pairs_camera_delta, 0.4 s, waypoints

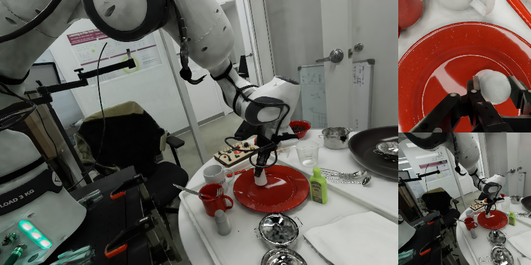R 221 141 723, -8 85 52, 44 -44 78, 39. Camera 507, -28 -90 -34

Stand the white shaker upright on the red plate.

position x=+5 y=+11 z=+4 rotation rx=-0.7 ry=-0.2 rz=-0.7 grip=-38
